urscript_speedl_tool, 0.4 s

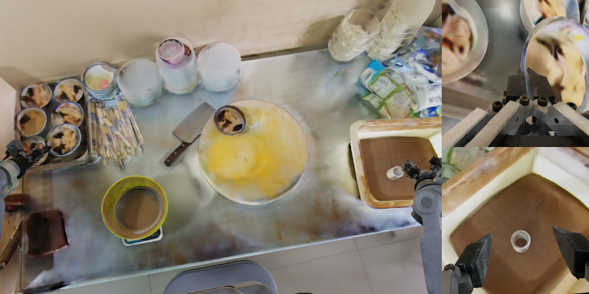R 645 1067 293, 37 77 53, 82 0 -57, 66. L -626 1168 395, 12 77 63, 78 -46 42, 5. Camera 1280, 0 95 32, 100 0 0

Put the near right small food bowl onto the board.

speedl(in_tool([0.000, 0.000, 0.000, 0.00, 0.00, 0.00]), a=5) # right
rq_move(65) # right
speedl(in_tool([0.000, 0.001, 0.001, 0.00, 0.00, 0.00]), a=5) # left
rq_move(255) # left
